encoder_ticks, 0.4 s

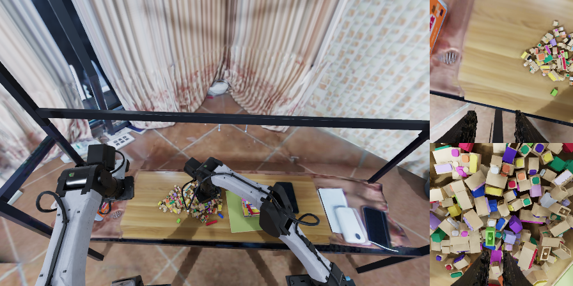R joints 49 144 134 -76 0 23, 328 70 58, 4 5 -100, 43 -90 -3, 13. L joints 6 75 83 -76 0 -1, 275 340 250, 36 4 -93, 12 -99 0, 31. Camera -48 63 843, 67 -5 -74, -6 -100 1
2605,3688,3577,1182,2048,2312,13,2117,2906,2993,1180,2049,2033,31

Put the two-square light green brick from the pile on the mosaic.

2614,3710,3568,1192,2050,2321,13,2117,2906,2993,1180,2049,2033,30
